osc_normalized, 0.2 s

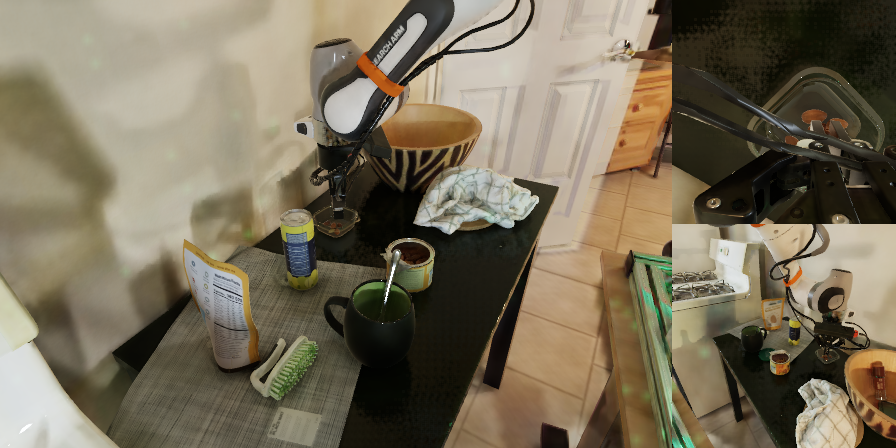R 650 -146 48, 1 -1 -100, -46 89 -1, 10. Camera 302 575 540, 37 -75 -55, -91 -41 -5

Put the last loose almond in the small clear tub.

[0.015, 0.006, -0.035, 0.007, 0.005, 0.032, 1.00]
